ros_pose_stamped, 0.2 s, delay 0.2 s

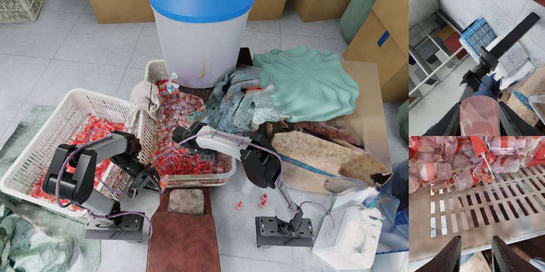R 290 -55 440, 37 -43 -83, 92 1 40, 26. L 97 148 497, -48 -79 -39, 68 -5 -73, 29. Camera -164 -1 1324, 50 0 -86, 3 -100 2
right_pose: {position: {x: 0.2901, y: -0.0547, z: 0.4399}, orientation: {x: 0.703, y: 0.647, z: -0.009, w: 0.295}}
right_gripper: {position: 0.0256}
left_pose: {position: {x: 0.0967, y: 0.1484, z: 0.4969}, orientation: {x: 0.467, y: 0.689, z: -0.553, w: 0.030}}
left_gripper: {position: 0.0290}

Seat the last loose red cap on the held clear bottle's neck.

right_pose: {position: {x: 0.3098, y: -0.0184, z: 0.3984}, orientation: {x: 0.599, y: 0.732, z: -0.064, w: 0.319}}
right_gripper: {position: 0.0248}
left_pose: {position: {x: 0.0955, y: 0.1488, z: 0.4976}, orientation: {x: 0.464, y: 0.690, z: -0.555, w: 0.027}}
left_gripper: {position: 0.0000}
